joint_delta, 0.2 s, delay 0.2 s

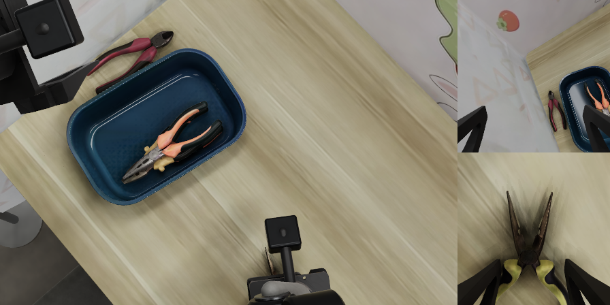R joints -17 50 -51 -134 47 80 15, 290 -93 20, 10 13 -99, 83 -55 1, 59. L joints -139 107 -118 -141 76 47 9, 279 255 371, 79 2 -61, -30 -85 -43, 89. Camera 218 -56 1017, 14 16 -98, 75 -66 0

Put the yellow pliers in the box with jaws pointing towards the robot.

R501500500502500500500498
